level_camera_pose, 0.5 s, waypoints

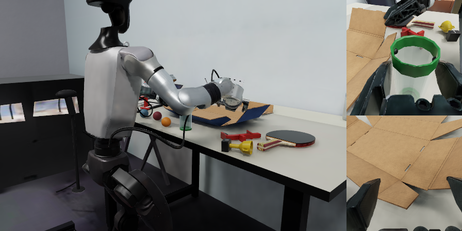R 216 222 1085, 14 44 89, 95 19 -24, 80. L 46 216 1113, 86 25 -44, -46 -1 -89, 47. Camera 317, 0 23 97, 100 0 0
R554556521514544589595519476080 L512554528586525456454499411047

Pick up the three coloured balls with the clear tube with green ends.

L512545528586524456454499411003
